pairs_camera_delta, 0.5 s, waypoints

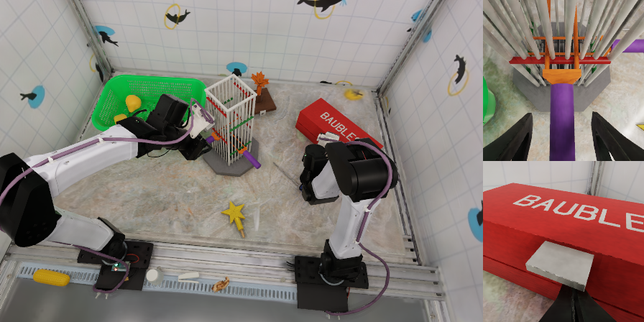R 289 -53 941, 47 -57 67, 88 39 -27, 0. L -112 -53 818, 48 5 87, 63 67 -39, 46. Camera 829, 2 -52 -85

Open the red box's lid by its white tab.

R: position x=+18 y=-40 z=-33 rotation rx=-13.0 ry=-7.3 rz=+0.8 | L: position x=+0 y=+0 z=+0 grip=-1
